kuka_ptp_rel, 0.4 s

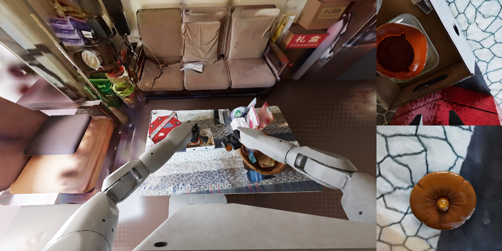R joints -40 -38 82 59 21 -6 51, 531 -287 90, -1 0 -100, 94 34 -1, 83. L joints 27 23 -56 -83 -52 20 75, 525 31 232, 10 -5 -99, -90 42 -12, 17. Torso joints -313. Base. Camera 158 59 1035, 52 1 -86, -1 -100 -2

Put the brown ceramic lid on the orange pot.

R: PTP_REL {A1 -0.12, A2 -0.13, A3 -0.07, A4 -0.14, A5 -0.08, A6 0.00, A7 0.00}
R: GRIP(85.3)
L: PTP_REL {A1 -2.85, A2 6.68, A3 1.51, A4 -5.45, A5 1.70, A6 -0.62, A7 1.33}
L: GRIP(18.3)
